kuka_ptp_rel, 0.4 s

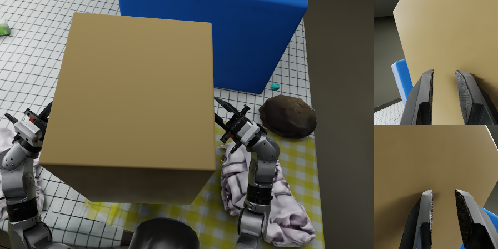R joints -71 -29 -3 25 31 -3 55, 381 -43 428, 31 85 43, 70 -51 50, 21. L joints -27 65 32 7 -55 10 -46, 329 281 408, 78 -49 39, -40 -87 -29, 21. Camera -1 7 959, 51 0 -86, 16 -98 9

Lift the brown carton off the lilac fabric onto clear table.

R: PTP_REL {A1 1.48, A2 3.83, A3 1.60, A4 2.76, A5 -2.71, A6 -6.78, A7 -0.28}
R: GRIP(24.4)
L: PTP_REL {A1 0.54, A2 -2.09, A3 -0.56, A4 3.96, A5 1.80, A6 -2.72, A7 -2.73}
L: GRIP(24.5)
